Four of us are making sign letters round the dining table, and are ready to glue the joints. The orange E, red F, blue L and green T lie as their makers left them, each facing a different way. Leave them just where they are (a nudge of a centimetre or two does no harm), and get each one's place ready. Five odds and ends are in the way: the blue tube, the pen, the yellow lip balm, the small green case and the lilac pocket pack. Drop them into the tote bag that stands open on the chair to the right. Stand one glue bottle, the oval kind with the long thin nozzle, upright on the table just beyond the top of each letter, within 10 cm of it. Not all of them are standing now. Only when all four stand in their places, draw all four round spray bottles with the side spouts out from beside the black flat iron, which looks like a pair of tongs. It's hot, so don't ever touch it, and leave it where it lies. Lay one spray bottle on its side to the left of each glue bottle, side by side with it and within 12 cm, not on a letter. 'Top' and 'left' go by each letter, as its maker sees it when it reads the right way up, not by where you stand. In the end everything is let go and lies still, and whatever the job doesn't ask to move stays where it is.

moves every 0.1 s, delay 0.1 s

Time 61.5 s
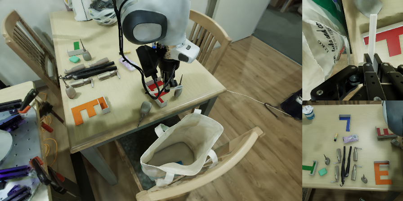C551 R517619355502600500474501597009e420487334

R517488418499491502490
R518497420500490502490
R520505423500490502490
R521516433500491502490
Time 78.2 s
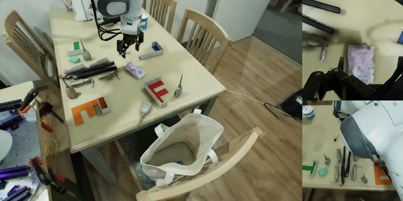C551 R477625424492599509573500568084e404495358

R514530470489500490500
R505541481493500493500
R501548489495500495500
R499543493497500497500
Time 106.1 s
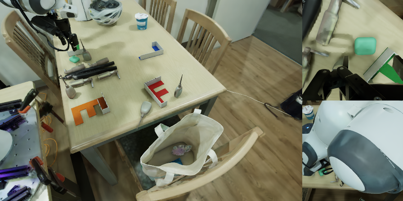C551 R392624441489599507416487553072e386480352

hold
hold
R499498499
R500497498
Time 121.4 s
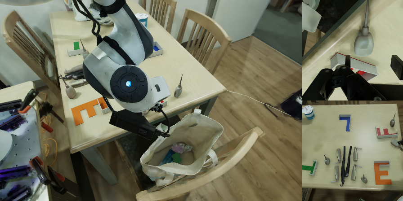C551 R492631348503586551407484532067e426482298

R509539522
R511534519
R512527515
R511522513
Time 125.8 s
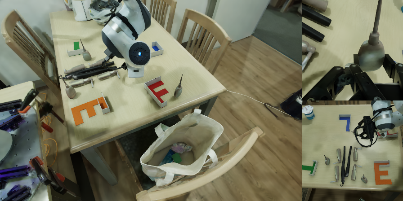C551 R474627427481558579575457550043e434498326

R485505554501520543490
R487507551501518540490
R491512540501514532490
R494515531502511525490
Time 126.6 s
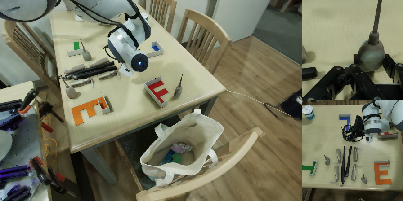C551 R469638444476549584595496529043e438514334

R500501505502501506490
R499502503502501506490
R498503503501501506490
R497505502501501506490
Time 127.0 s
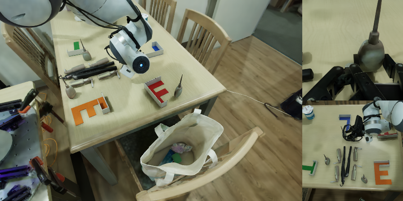C551 R470639445476548585596497529043e439516335

R497505501501501505490
R497505501500501505490
R497505501500501505490
R497505501500501505490
R497505501500501505490
R497505501500501505490
R497505501500501505490
R497505501500501505490
R498503500500500503490
R500501499500500500490
R500501499500500500523
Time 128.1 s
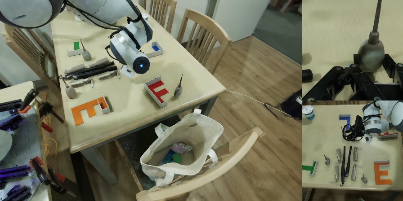C551 R470639445476547585596497529043e439517335

R500501499500500500523
R500501498500500500523
R500499498500500501517
R501494495501500501508
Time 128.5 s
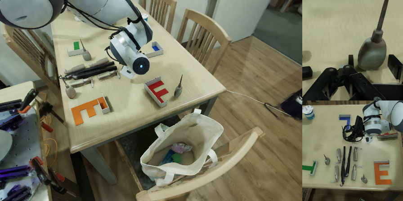C551 R470640445476548585596496529062e439517335

R503490491
R507481477
R510473464
R502465455500499502500
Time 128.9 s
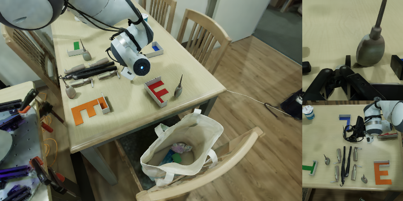C551 R472641442478548585596495528066e440516333

R489459450
R459458457497496502500
R432460466494494501500
R409462475492493500500
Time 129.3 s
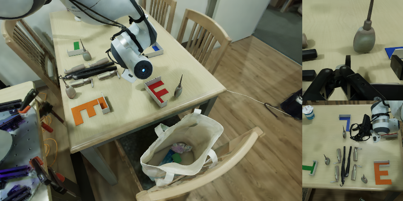C551 R471634431478550584596496528066e438507328

R397464479489493499500
R393467477487494498507
R394468475487494498507
R403469473488494498505
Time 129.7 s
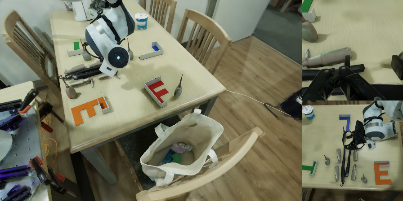C551 R447628431474555579595498532071e430494329

R412471473489495497500
R432479478491496497500
R448486484493497498500
R468494490495498498500
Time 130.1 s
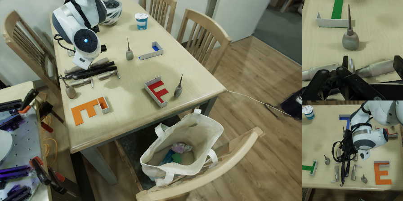C551 R422623428471563572593500537073e418483331

R481499495
R491500495
R495498495
R496498494
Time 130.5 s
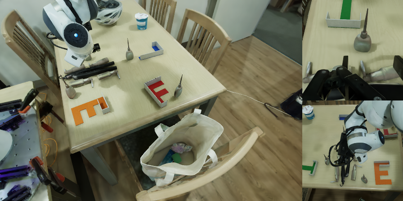C551 R417623428471566570592500538073e415482333

R496498494
R496498495
R496498495
R496497495
R497497495
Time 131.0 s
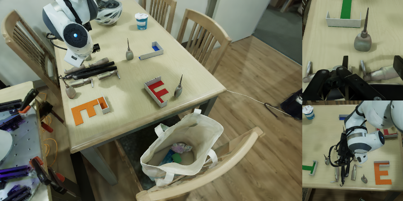C551 R416624428471566570592500538073e415481333

R498496497
R499495498
R501495499
R501496499
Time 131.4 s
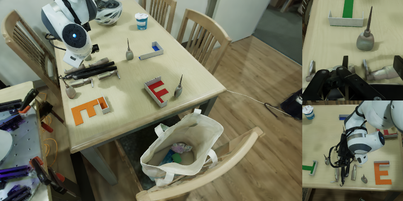C551 R415624427471566569592500539073e415481333

R502497499
hold
hold
hold
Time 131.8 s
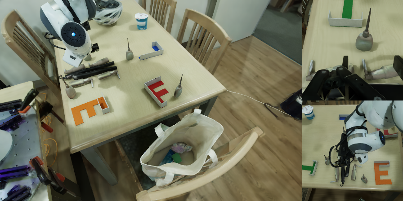C551 R416622427472566569592499538073e414480332

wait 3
R496507507
R494512513
R489525527
R485537539500500500500
R484545545
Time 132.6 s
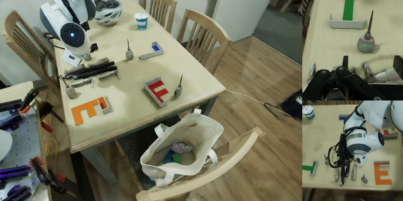C551 R414623429471565570593500538073e415482334

R486550545
R492547537
R498542531
R503534523
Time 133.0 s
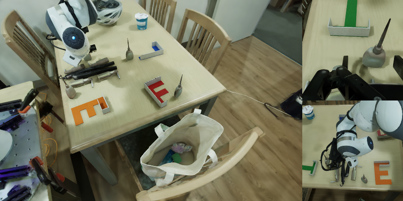C551 R407632440470565570592501538073e418491343

R504528519
R505522513
R505518509
R505515506
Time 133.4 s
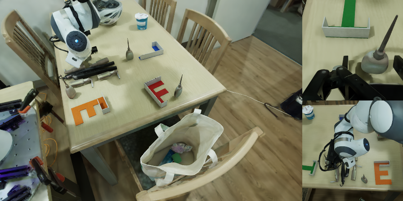C551 R407636444470565570593502538073e419496347

R505514505
R503512504499500498460
R501508503500500499460
R500505502500500500460
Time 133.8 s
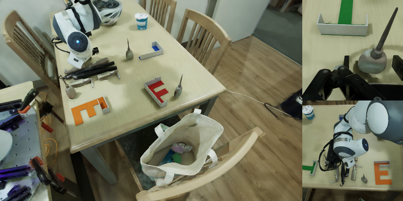C551 R408639445472566570593500538061e419499348

R501501500500500500460
R501499499500500500460
R501498499500500500460
R500498499500500500460
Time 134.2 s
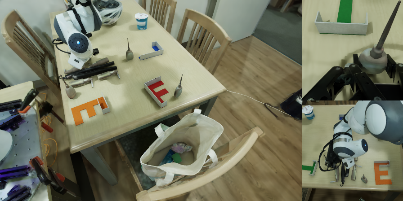C551 R408640446472566570593500538044e420500349

R500498499500500500460
R500498499
R500498499
R500498499
R500498499
R500498499
R500498499
R500498499
R500498499
R500498499
R500498499
R500498499
R500498499
R499498499
R499499499
R499499498
R499499498
R499499498
hold
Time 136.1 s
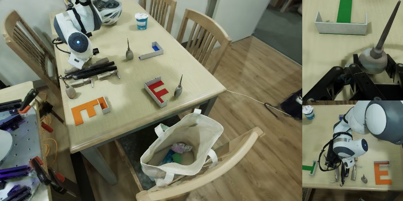C551 R408640446472566570593500538044e419499349

hold
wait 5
R499489501
R499479501
R495468501500496500490
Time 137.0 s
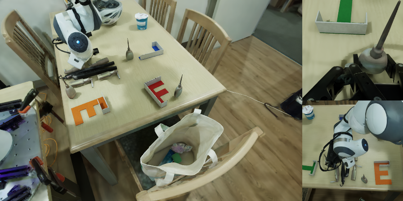C551 R409639445472566570593499538044e419498348

R490461499498491500490
R479470497497480499490
R470481495496471498490
R463492495497465500490
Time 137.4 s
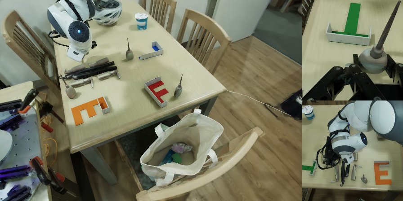C551 R406630446464566565587499549044e417493346

R459499496499462502490
R467513496500470503490
R479524498500478502490
R490529503500488502490
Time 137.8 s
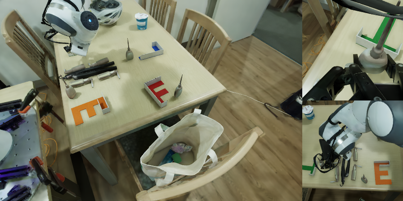C551 R395629444444567549565499576044e415492346

R496532507500493502490
R498530510500497502490
R500527511501498502490
R501521511
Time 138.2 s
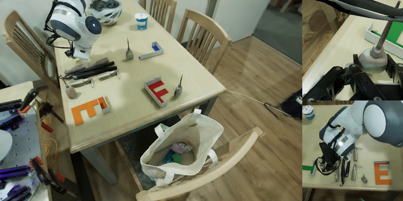C551 R392635442440567544560501580044e416496349

R501518511502497500490
R502515510502497500490
R501514510502497499490
R501513509502497499490
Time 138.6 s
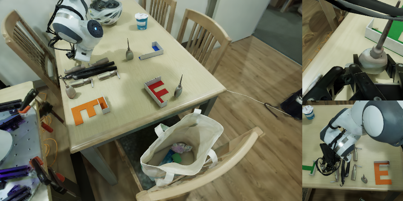C551 R392637443439566544560502580044e417498350

R501512509502497499490
R501512509502497499490
R502512508502498499490
R502512508
R501510507
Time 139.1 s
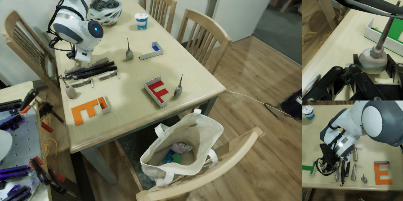C551 R393638443440566544560501580044e417499351

R500507506
R500504504
hold
hold
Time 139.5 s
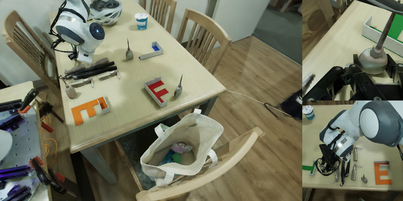C551 R393640445439566544559500581044e418502352

R500499498
R500499498
R500499498
R500499498
R500499498
R500499498
R500499498
R500499498
R500499498
R500499498
R500499498
R500499498
R500499498
R500500498
R500500498
R499499499
R499499500
R499499500500500500523
R500499499500500500523
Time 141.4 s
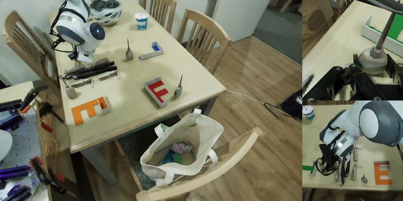C551 R393640445439566544559500581044e418502352

R500498499500500500523
R500498499500500500517
R502493498501500500508
R505489496
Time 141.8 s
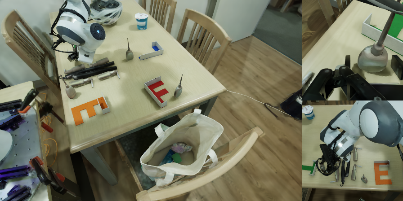C551 R393641445439566544559500581067e418501352

R514479490
R523469484
R532460469500498500500
R537454455499497499500
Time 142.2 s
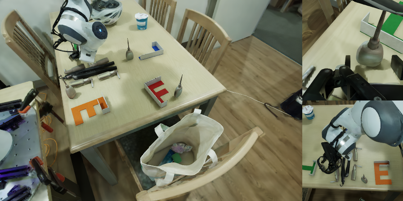C551 R398638442439566544558499581067e418498350

R535459437498494497500
R531465425497491496500
R525471417496489495500
R521475416497488495500
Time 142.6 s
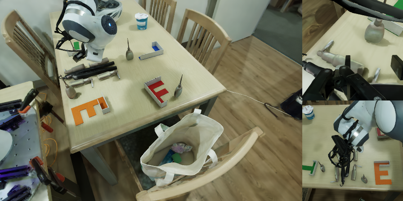C551 R410628425438568539553499585067e417488340

R520477416498487495500
R521478417498486495500
R522478418499485495500
R523478420499485495500
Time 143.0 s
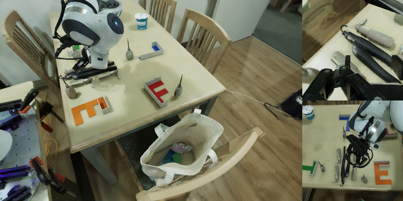C551 R418623396436572526539501592067e412478329

R521480427500486496500
R518482434500487496500
R510489451501490497500
R503496466501492497500
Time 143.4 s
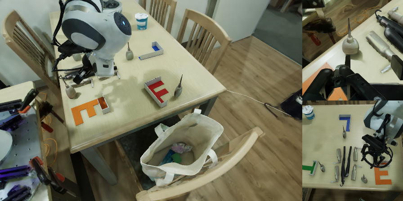C551 R424619376435574518528502596067e410473323

R496502484501495498500
R492506495501496498500
R495505502502497498500
R499504504502498498500
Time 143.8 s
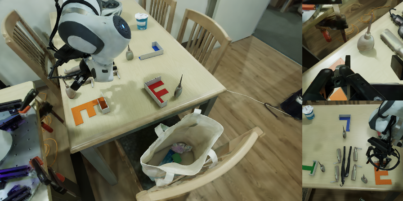C551 R423619368434574514524502597067e408472321

R501503506502498497500
R502503507502499497500
R503503507502499497500
R503503507501499497500
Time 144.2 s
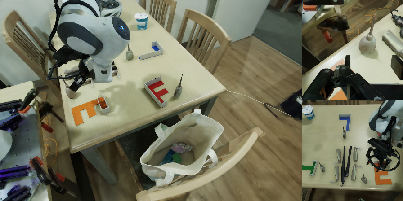C551 R422619368434574514523502597067e408472321

R503503507501499497500
R503502505
R502502503
R502501501
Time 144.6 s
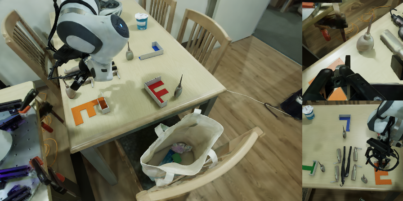C551 R423620370436575514522501597067e408472321

hold
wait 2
R495507501
R489514502500502500500
R477528504500505500500
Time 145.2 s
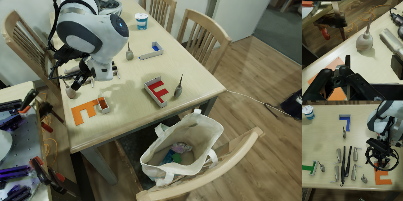C551 R423620370436576514522500597067e408472321

R466539506501508501500
R462544507500506501500
R462544507500504501500
R470536508
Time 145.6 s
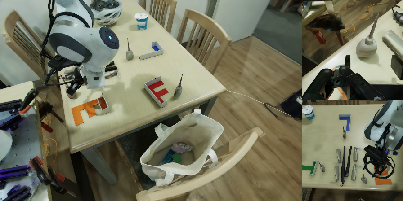C551 R414630371438576518528500596067e411475324

R477529509
R485521507
R489516506
R493510505
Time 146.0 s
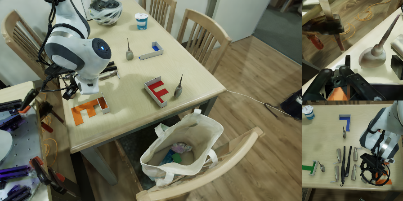C551 R407638373438576518529500596067e415479328

R496506505
R498504505
R498503505
R498503505500501501460
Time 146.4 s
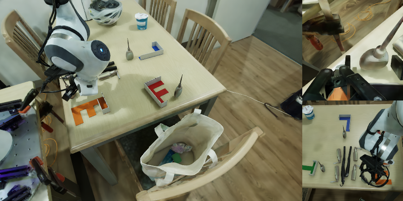C551 R407639373438576518529500596067e416480329

R498502505500501501460
R499503504500501501460
R500503503500500500460
R501502502500500500460
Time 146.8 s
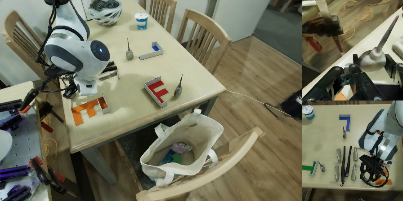C551 R406639374437576519530501596044e416480329

R501502502500500500460
R501502502500500500460
R501502501500500500460
R502502501
